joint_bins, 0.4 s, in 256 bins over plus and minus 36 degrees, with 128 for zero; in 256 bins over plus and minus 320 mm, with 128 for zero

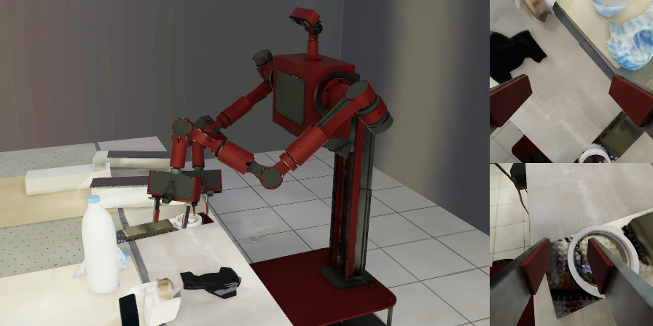R joints 152 -100 -136 -57 56 73 -28, 531 130 40, 17 62 -76, 97 -26 1, 40. L joints -140 -94 124 -73 -4 112 -74, 699 349 130, 24 24 -94, 71 -70 0, 92. Torso joints 565. Base. Head 0 45. Camera 1076 1844 875, -36 -87 -34, -92 38 0

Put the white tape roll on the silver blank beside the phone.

124 128 145 115 117 145 127 108 128 128 128 128 128 128 128 255 128 128 128 128 128 128
